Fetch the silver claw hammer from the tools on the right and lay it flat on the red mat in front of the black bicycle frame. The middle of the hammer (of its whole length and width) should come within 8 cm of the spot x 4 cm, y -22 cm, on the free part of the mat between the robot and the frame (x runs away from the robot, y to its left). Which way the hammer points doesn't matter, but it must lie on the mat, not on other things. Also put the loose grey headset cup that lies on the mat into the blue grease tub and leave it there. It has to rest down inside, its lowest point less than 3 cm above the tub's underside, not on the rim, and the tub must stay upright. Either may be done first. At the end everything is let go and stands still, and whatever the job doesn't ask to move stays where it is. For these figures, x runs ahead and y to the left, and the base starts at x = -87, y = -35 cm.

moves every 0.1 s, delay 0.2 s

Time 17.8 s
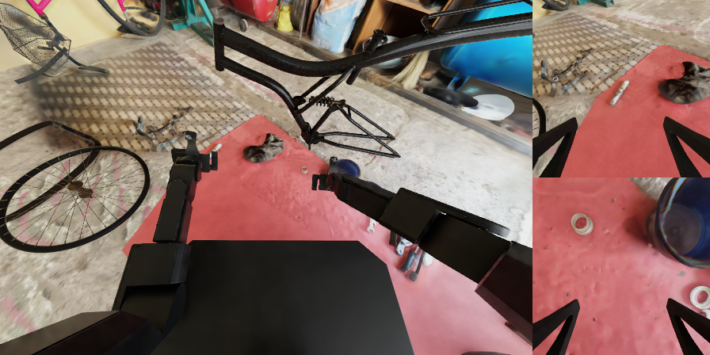C560 R567671339503592539600500491099e601582271 L438627352490551585599516502099e433605233

B521496513
B520496513
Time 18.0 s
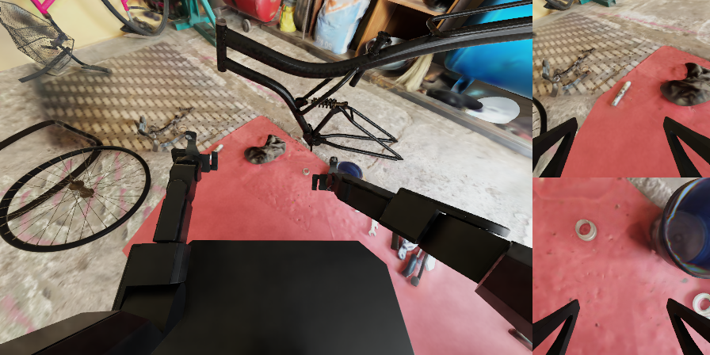C560 R567671339503592539600500491099e601582271 L438627352490551585599516502099e433605233

B520496512
B520496512
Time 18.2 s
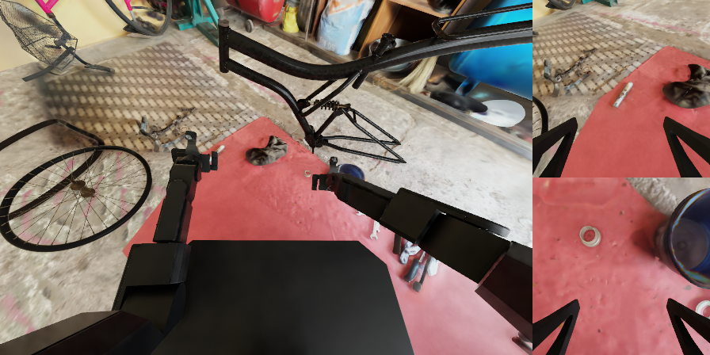C560 R567671339503592539600500491099e601582271 L438627352490551585599516502099e433605233

B520496512
B520496513
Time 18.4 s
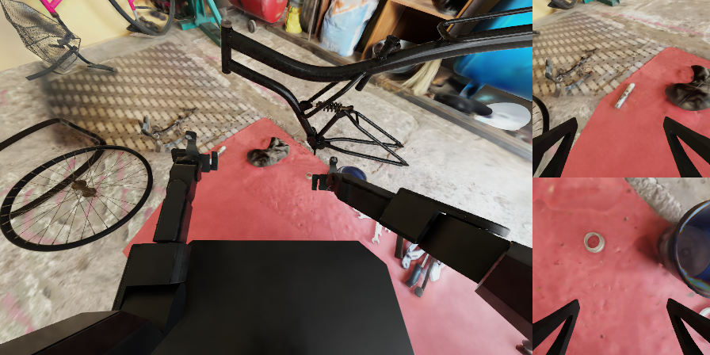C560 R567671339503592539600500491099e601582271 L438627352490551585599516502099e433605233

B520495513
B521495513
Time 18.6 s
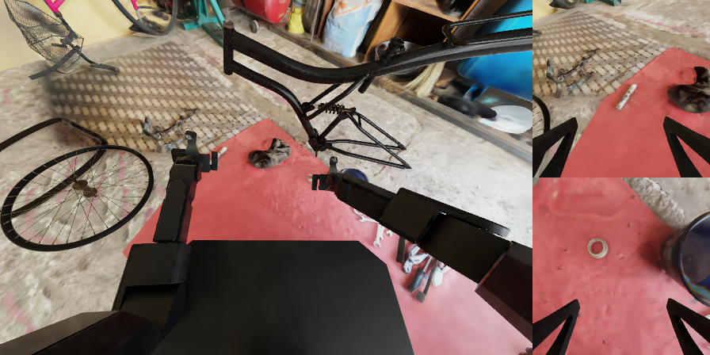C560 R567671339503592539600500491099e601582271 L438627352490551585599516502099e433605233

B521495513
B521496512
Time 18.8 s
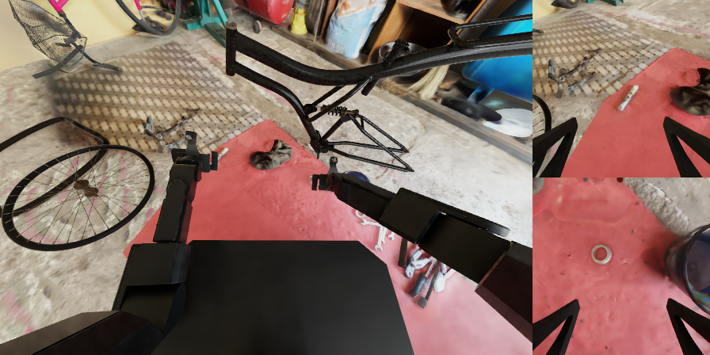C560 R567671339503592539600500491099e601582271 L438627352490551585599516502099e433605233

B521496512
B520496512
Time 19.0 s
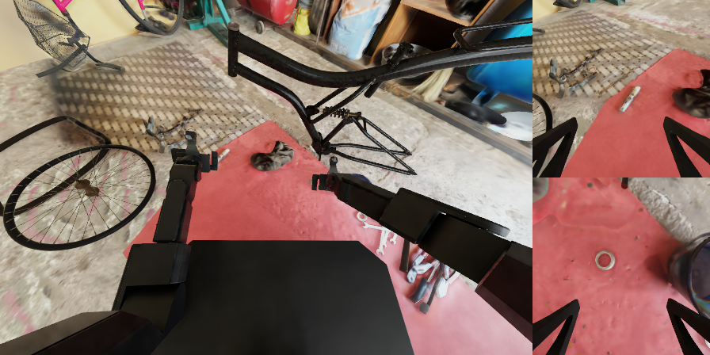C560 R567671339503592539600500491099e601582271 L438627352490551585599516502099e433605233

B520496513
B520495513
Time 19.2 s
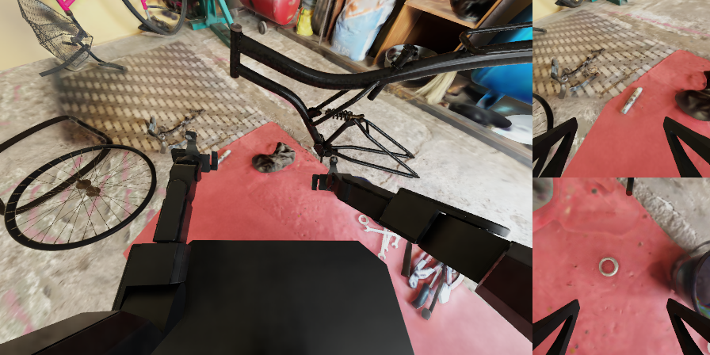C560 R567671339503592539600500491099e601582271 L438627352490551585599516502099e433605233

B520495513
B516497509
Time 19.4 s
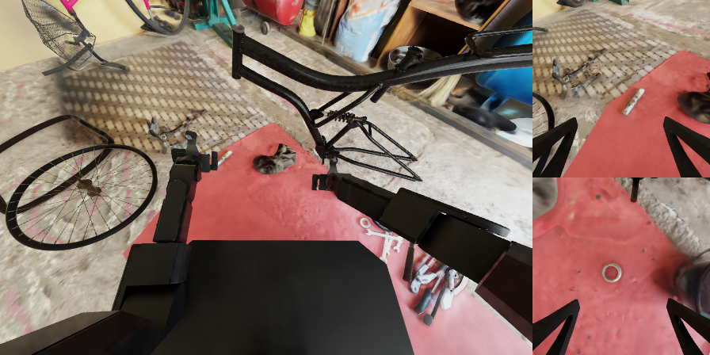C560 R567671339503592539600500491099e601582271 L438627352490551585599516502099e433605233

B511498505
B506499502
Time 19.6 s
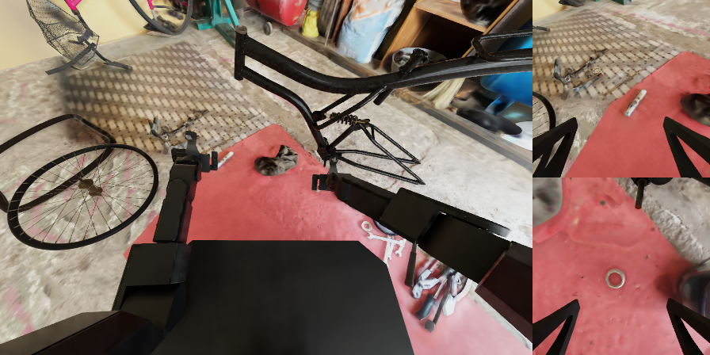C560 R567671339503592539600500491099e601582271 L438627352490551585599516502099e433605233

hold
hold
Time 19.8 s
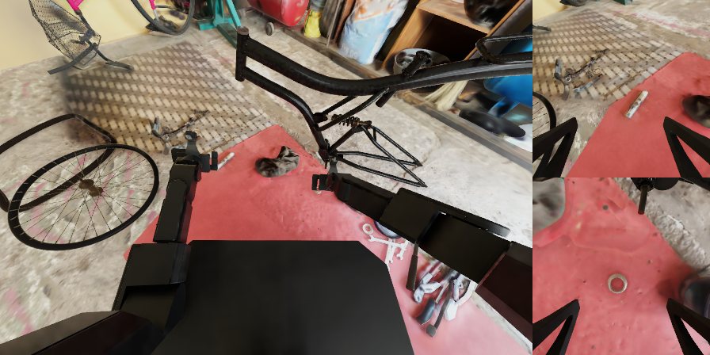C560 R567671339503592539600500491099e601582271 L438627352490551585599516502099e433605233

hold
R497511503502499500469
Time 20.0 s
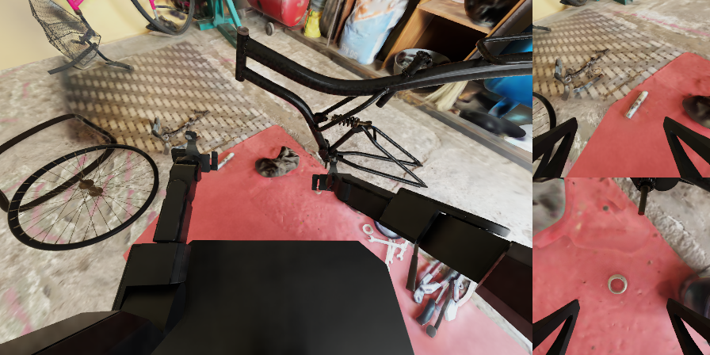C560 R567671339503592539600500491099e601582271 L438627352490551585599516502099e433605233

R494522506504499500469
R496531503502501498482
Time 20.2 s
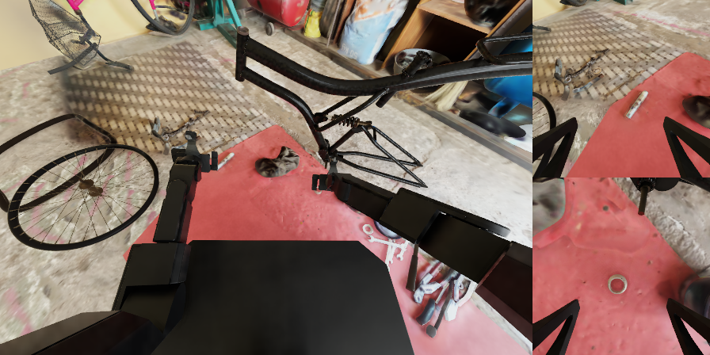C560 R567671340503592540600500491093e600582271 L438627352490551585599516502099e433605233

R491533501501501499500
R496530499
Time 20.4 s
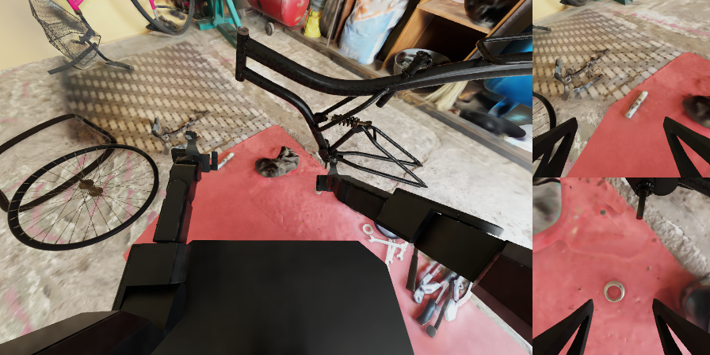C560 R567675341504590543600500491067e598584272 L438627352490551585599516502099e433605233

R505527497
R508520498
